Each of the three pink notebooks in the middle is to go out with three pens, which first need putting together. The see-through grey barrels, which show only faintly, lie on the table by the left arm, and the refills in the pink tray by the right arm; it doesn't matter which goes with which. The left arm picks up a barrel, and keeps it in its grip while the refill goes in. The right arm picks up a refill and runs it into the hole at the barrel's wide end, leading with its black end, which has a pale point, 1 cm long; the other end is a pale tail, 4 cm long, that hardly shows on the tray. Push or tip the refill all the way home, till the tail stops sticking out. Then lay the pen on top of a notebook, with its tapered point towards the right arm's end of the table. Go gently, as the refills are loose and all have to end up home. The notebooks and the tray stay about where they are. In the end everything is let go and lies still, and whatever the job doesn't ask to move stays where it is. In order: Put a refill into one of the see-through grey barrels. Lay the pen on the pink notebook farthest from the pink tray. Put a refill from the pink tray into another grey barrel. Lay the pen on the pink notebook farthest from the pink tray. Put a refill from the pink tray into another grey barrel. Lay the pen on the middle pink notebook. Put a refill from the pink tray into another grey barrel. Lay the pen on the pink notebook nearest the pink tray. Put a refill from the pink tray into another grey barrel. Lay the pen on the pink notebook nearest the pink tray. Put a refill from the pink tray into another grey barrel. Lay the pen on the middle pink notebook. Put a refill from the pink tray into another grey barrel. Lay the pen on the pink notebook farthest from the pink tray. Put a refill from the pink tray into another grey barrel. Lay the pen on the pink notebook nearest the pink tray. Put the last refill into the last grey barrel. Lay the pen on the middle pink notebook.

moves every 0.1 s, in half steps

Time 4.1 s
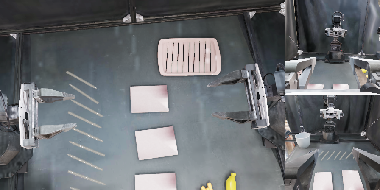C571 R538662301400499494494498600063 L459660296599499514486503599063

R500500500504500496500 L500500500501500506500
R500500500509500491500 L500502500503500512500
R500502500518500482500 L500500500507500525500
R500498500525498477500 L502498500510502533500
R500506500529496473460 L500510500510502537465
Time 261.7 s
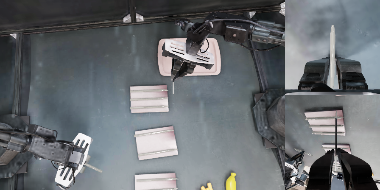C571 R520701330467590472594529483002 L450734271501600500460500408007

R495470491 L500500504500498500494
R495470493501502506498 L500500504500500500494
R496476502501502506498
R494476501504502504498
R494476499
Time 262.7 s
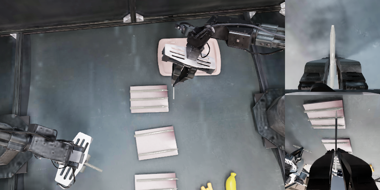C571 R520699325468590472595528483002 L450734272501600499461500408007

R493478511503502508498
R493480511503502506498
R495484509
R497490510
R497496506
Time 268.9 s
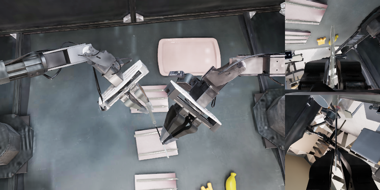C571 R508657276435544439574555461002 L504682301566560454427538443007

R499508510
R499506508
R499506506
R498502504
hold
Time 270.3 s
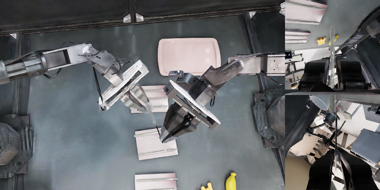C571 R508658276435545439575553460002 L504682301566560454427538443007

R501480492
R498486500
R498492504
R497496510
R497500510
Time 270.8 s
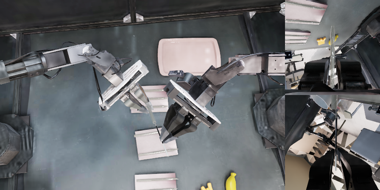C571 R508657276435544439574555461002 L504682301566560454427538443007

R497504508
R500504504
hold
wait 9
R498502502
R498502502
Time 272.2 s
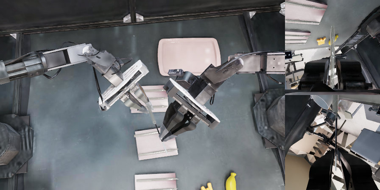C571 R508658277435544439574555461002 L504682301566560454427538443007

R497504506
R497504506
R499506506
R499508506
R500506504
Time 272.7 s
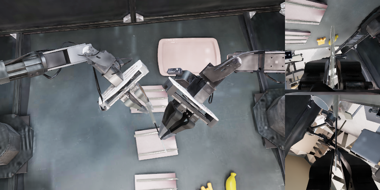C571 R508659279434544439574555461002 L504682301566560454427538443007

R500504504
R500504502
hold
hold
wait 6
R498502504
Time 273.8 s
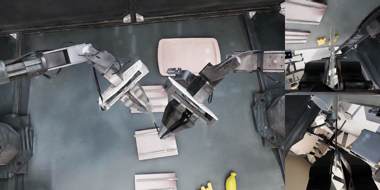C571 R507660279435544439574555461002 L504682301566560454427538443007

R497504506
R496512516
R496520522
R495524526
R493526525
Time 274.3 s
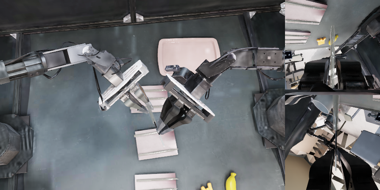C571 R507663283434544439574555461002 L504682301566560454427538443007

R493526523
R493524525
R496518520
R498512514
R499506506498500500514
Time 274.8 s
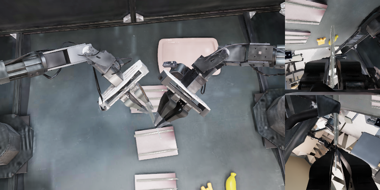C571 R505667287434544439574555460004 L504682301566560454427538443007

R500502500500500500508
hold
hold
hold
hold
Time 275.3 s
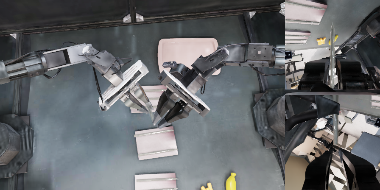C571 R505668287434544439574555460010 L504682301566560454427538443007

hold
R506496505
R511492509
R516486516
R518482518
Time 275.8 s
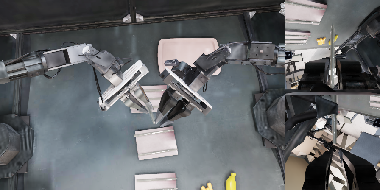C571 R507667289435544439574555461010 L504682301566560454427538443007

R516484516
R515486514
R513488509
R513488511
R513488511
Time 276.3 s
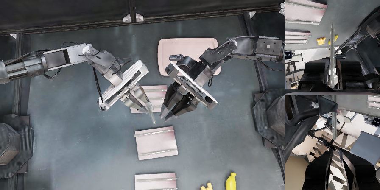C571 R510665291435544439574555461010 L504682301566560454427538443007

R511490511
R507492507
R504494502
R502494500
R502494500
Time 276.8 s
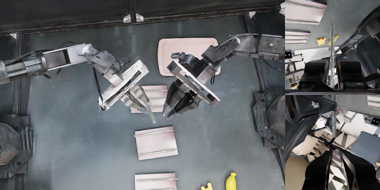C571 R511664292434544439574555461010 L504682301566560454427538443007

R502496500
hold
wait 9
R504500500 L500502500506504501494
R510500501 L500500500512506501494
R524500503 L502500498524514505494
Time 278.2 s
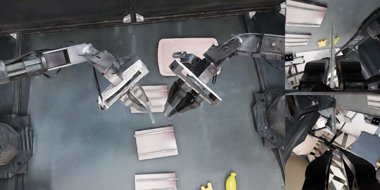C571 R512664292434544439574555460010 L503683302564563456425540447007

R534500504 L505498494534520506494
R550500506 L506502487537526508494
R562502505 L508510485537528510494
R568502508 L508520485537530510494
R570504508 L510526485537530512494
